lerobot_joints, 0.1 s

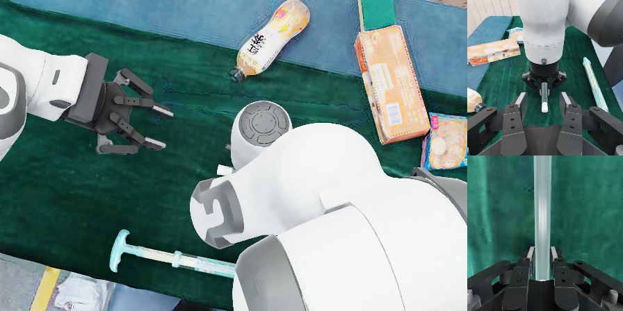R joints 31 56 0 -117 1 172 73, 450 29 25, -1 1 -100, -100 -4 1, 18. L joints 83 61 -59 -139 3 149 69, 445 191 224, 3 -82 -58, -100 -4 0, 42. Camera 218 11 1105, 23 6 -97, 24 -97 0
{"right_j1.pos": 31.1, "right_j2.pos": 55.5, "right_j3.pos": 0.4, "right_j4.pos": -116.5, "right_j5.pos": 1.1, "right_j6.pos": 171.9, "right_j7.pos": 73.1, "right_grip.pos": 22, "left_j1.pos": 83.3, "left_j2.pos": 60.8, "left_j3.pos": -59.3, "left_j4.pos": -139.3, "left_j5.pos": 2.8, "left_j6.pos": 148.7, "left_j7.pos": 68.8, "left_grip.pos": 49}

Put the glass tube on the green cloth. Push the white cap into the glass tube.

{"right_j1.pos": 31.8, "right_j2.pos": 56.0, "right_j3.pos": -0.2, "right_j4.pos": -116.2, "right_j5.pos": 1.0, "right_j6.pos": 172.2, "right_j7.pos": 73.5, "right_grip.pos": 50, "left_j1.pos": 83.2, "left_j2.pos": 60.8, "left_j3.pos": -59.2, "left_j4.pos": -139.2, "left_j5.pos": 2.8, "left_j6.pos": 148.7, "left_j7.pos": 68.8, "left_grip.pos": 49}
